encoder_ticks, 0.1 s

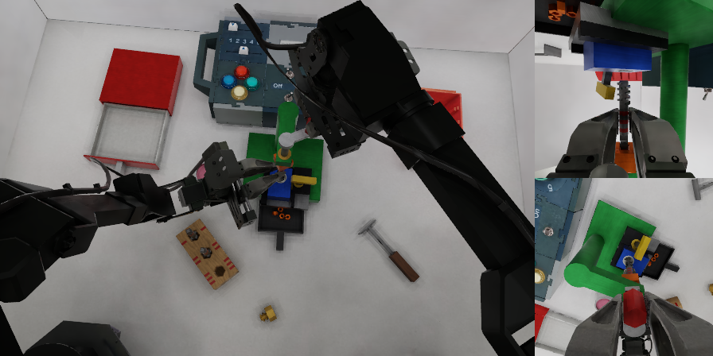R joints 33 23 -20 -1 87 99, 395 -38 268, 0 0 -100, -91 -42 0, 18. L joints -21 32 41 47 -62 -13, 371 7 110, 43 -86 -27, 89 45 -1, 10. Camera 154 16 774, 29 1 -96, 9 -100 1
2421,2304,1822,2033,3042,3173,18,1808,2411,2515,2583,1341,1902,10

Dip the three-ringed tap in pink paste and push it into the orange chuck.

2421,2304,1822,2033,3042,3173,0,1806,2419,2510,2580,1347,1901,0
